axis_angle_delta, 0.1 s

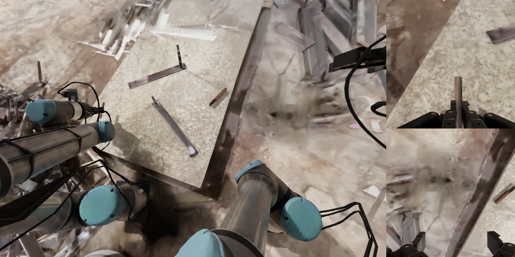R 371 -372 423, 47 -2 -88, 2 100 -1, 88. L 407 518 70, 47 4 -88, 9 -100 0, 11. Camera 60 -7 758, 37 6 -93, 6 -100 -5

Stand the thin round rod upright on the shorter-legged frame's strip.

right gripper: 8.8
left position: 0.2 0.1 1.6; rotation: 0.19 -0.93 -0.31 0.1; gripper: 0.0
